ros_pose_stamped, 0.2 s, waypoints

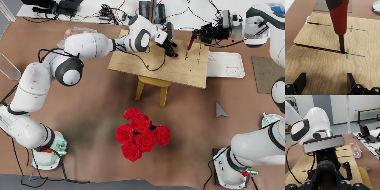R 571 -242 408, 7 96 -29, 99 -10 -11, 32. L 576 -168 257, 7 -73 -68, -100 -9 0, 71. Camera -206 -18 1196, 44 3 -90, 9 -100 2
right_pose: {position: {x: 0.5714, y: -0.2417, z: 0.4080}, orientation: {x: -0.617, y: -0.513, z: -0.415, w: 0.430}}
right_gripper: {position: 0.0315}
left_pose: {position: {x: 0.5761, y: -0.1683, z: 0.2567}, orientation: {x: 0.677, y: -0.617, z: 0.298, w: 0.270}}
left_gripper: {position: 0.0709}

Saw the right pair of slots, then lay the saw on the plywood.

right_pose: {position: {x: 0.5609, y: -0.2356, z: 0.4646}, orientation: {x: -0.618, y: -0.501, z: -0.425, w: 0.432}}
right_gripper: {position: 0.0000}
left_pose: {position: {x: 0.5772, y: -0.1699, z: 0.2428}, orientation: {x: 0.676, y: -0.619, z: 0.292, w: 0.273}}
left_gripper: {position: 0.0703}
